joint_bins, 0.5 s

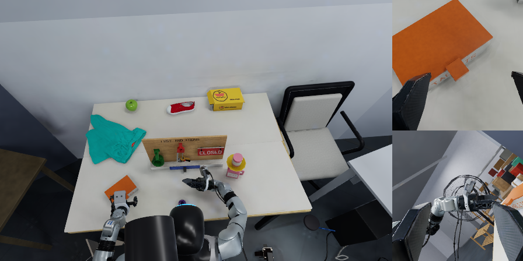R joints -54 -29 44 38 89 33 76, 290 11 151, 1 90 43, 52 36 -77, 60. L joints 24 68 35 -29 -87 49 23, 246 308 87, 72 6 -69, 7 -100 -1, 80. Camera -82 -23 1177, 55 -2 -84, -5 -100 -1

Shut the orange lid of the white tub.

128 128 128 128 128 128 128 192 156 111 152 129 155 128 90 254
